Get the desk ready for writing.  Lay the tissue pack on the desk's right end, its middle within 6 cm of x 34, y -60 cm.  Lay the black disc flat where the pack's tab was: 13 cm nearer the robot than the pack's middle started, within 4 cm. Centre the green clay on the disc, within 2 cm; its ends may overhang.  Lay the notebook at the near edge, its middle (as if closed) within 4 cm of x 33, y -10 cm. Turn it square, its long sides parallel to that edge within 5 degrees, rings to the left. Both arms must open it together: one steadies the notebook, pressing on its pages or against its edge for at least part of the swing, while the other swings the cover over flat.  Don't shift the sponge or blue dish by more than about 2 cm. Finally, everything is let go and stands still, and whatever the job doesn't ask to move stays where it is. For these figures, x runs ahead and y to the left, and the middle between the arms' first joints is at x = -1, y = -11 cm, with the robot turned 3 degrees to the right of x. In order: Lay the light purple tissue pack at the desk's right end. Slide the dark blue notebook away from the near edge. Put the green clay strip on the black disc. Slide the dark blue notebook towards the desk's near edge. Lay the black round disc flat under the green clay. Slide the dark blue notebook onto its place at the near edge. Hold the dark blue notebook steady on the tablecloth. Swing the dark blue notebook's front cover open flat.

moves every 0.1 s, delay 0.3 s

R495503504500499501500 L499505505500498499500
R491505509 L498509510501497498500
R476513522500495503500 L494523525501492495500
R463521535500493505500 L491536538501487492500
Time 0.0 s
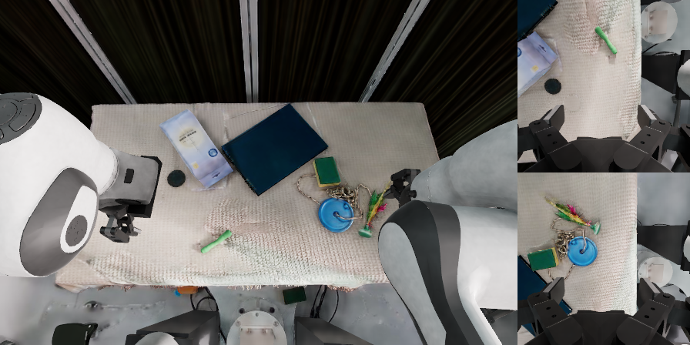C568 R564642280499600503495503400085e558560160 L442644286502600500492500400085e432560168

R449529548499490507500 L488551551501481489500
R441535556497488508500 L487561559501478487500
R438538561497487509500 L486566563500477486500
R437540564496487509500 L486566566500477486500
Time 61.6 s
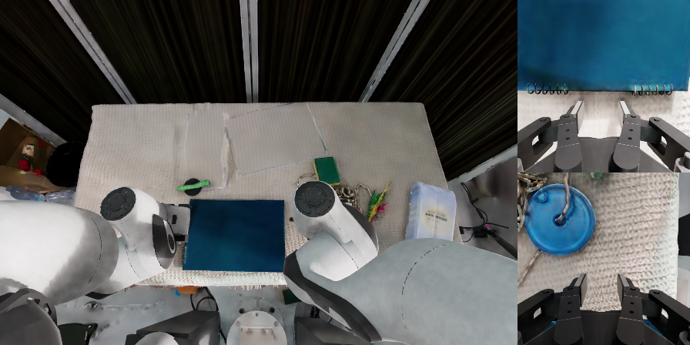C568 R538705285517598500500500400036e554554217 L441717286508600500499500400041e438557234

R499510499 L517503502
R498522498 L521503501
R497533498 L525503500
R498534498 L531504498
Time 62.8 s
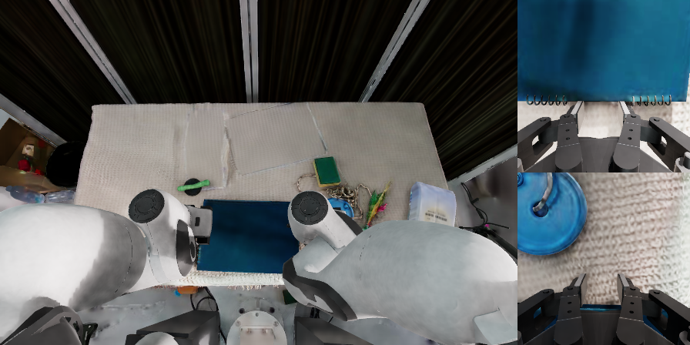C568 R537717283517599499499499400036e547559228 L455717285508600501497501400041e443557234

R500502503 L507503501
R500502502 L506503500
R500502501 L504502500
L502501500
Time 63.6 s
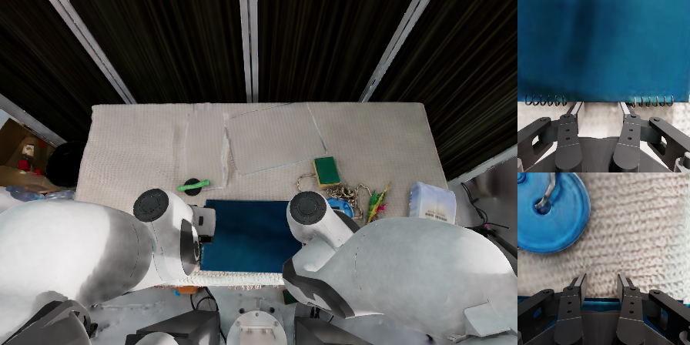C568 R537717284517598500500500400036e546559229 L456718285509600500498500400041e443558236

R499499501500502500500 L499498503
R496499502 L499497506
R492499502 L499497506
R489500501 L499497505
R486500500 L498498503
R485501499 L497498502
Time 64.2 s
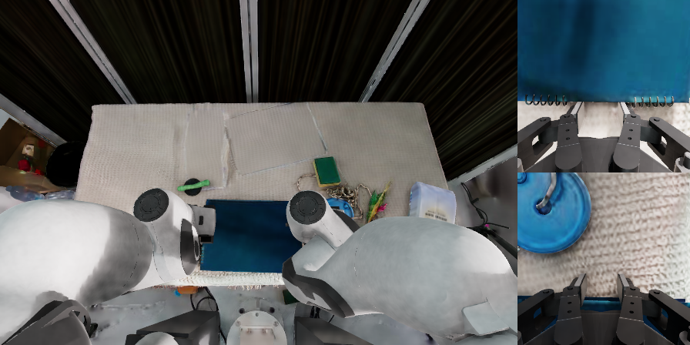C568 R536717285517599500499500400036e546559229 L457718286509600500499501400041e443558236

R485501499 L497498502
R483501499 L497498502
R484500498 L498498501
R486499497 L500498501
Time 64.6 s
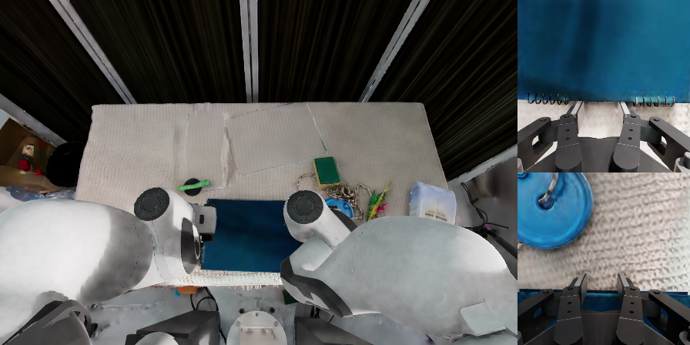C568 R535717285517599501498501400036e545559229 L457718286509600501499501400041e443558236

R487496496498500501500 L501498500
R488493496 L501498500
R488489496498500505500 L501498500
R488484496499499507500 L501498500
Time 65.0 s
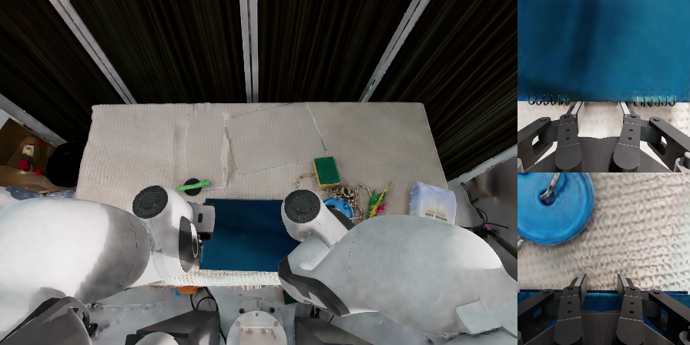C568 R534717286517599501498501400036e545560229 L456718287509600500498500400041e443558236

R487479496499499513500 L502498500
R487474496500498518500 L502498499
R487469496502498526500 L503498499
R486465496503498532500 L503498499
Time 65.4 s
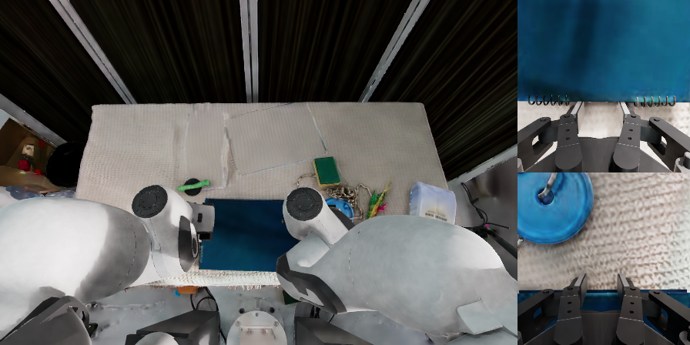C568 R534717286514599499496500400036e546559229 L456718287508600500498500400041e443558236

R484462496505498535500 L504498499
R482459495505497537500e519485458 L504498499
R479455494505497539500e521486456 L503498499
R476451493504496540500e522486455 L502498499
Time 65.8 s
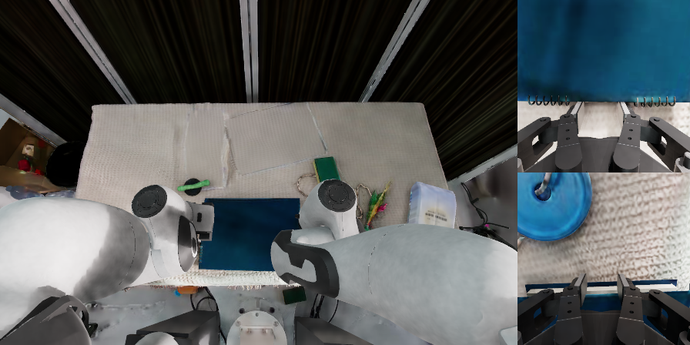C568 R533712286492600498494497400036e551557224 L455718287508600500499500400041e443558236

R470446496504496539500
R467444498504496536500
R463444499504497531500
R461446498504497526500
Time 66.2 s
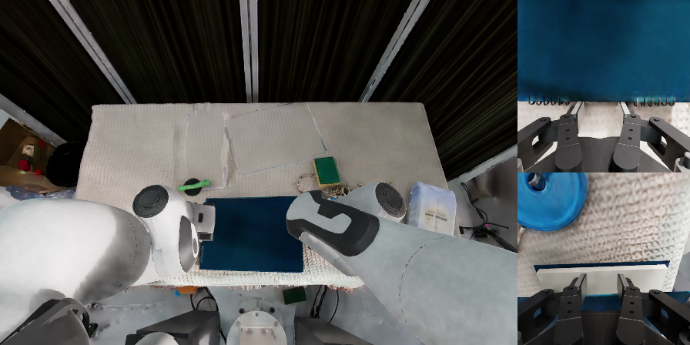C568 R532703285462592500494497400036e555554217 L456717287509600500498500400041e443558235

R460447498504497520500
R462447498504497515500 L496501499
R462448498504498512500 L495502499
R460448497503499510500 L494502499
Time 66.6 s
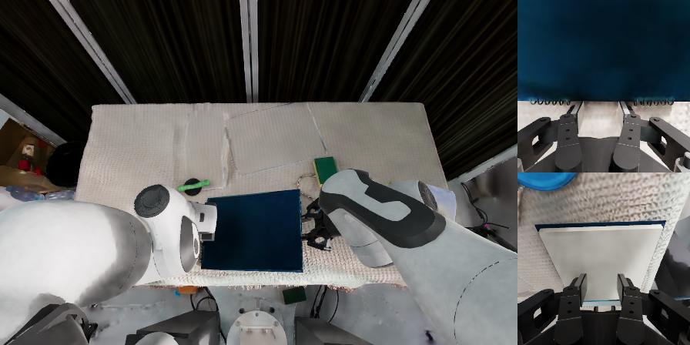C568 R525691286442582500496497400036e559552209 L458717287509600500498500400041e443558235

R462455495502499509500 L494502499
R466462493501499508500 L494502499
R474472492501498507500 L495502499
R481480492500498506500 L495502499
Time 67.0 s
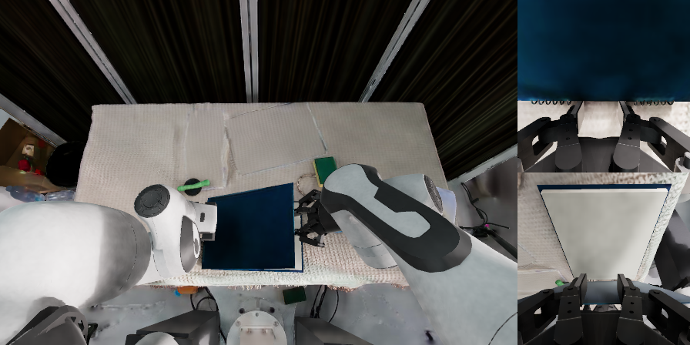C568 R518680287438578502496499400036e560551201 L458716287509600500498500400041e443558235

R486485492500498505500 L497502499
R487488492500498505500 L498502500
R488488492500498505500 L498501500
R488488492500498505500 L499501501
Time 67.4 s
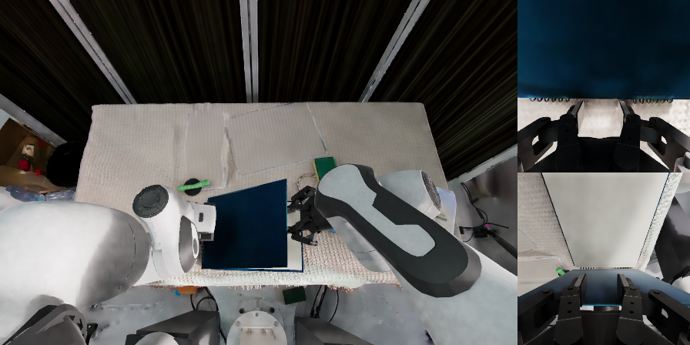C568 R515677287436577502496500400036e561551197 L457717286509600500499500400041e443558235

R489489494501499504500
R492492496501500503500
R495495497
R499499497
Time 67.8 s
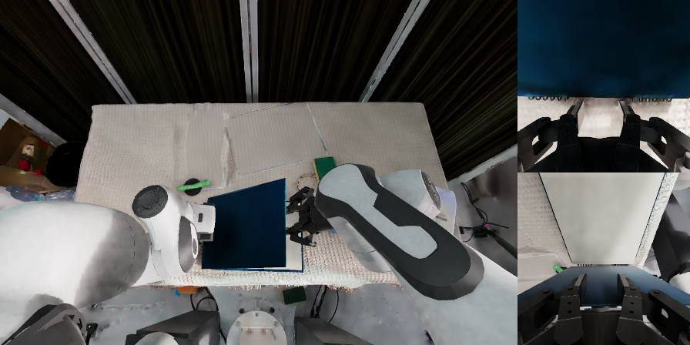C568 R513675286435576501498499400036e561551196 L456717286509600500499500400041e443558235

R501502497
R502502498
R502502500
R501501501
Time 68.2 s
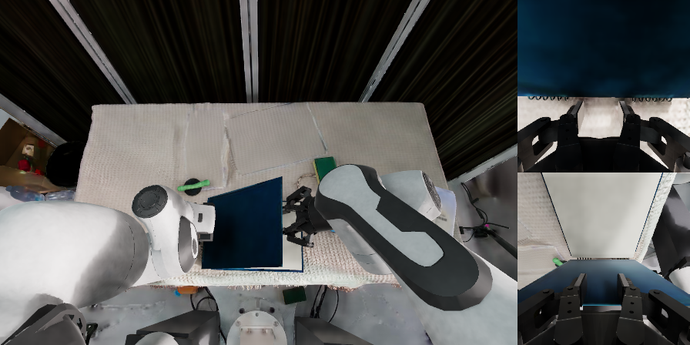C568 R511673285433574501497500400036e561551194 L456717286509600500499500400041e443558235

R501501502
R501501502
R501501502
R501501502
R501501502
